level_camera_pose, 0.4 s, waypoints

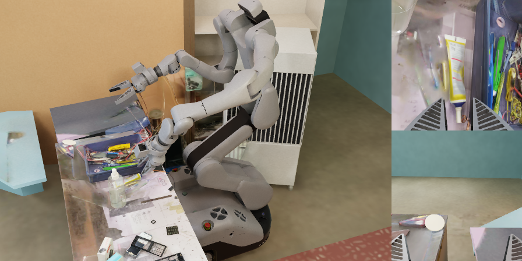R -411 1074 1876, -86 37 -35, -38 -1 93, 119. L -231 1176 1424, -45 85 29, -35 -46 82, 32. Base. Camera 1254, 0 56 83, 100 0 0
R397768719414537465462499593119 L442794606455585529465454582032 B500500500

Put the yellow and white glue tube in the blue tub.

L437806610456585529465454582033
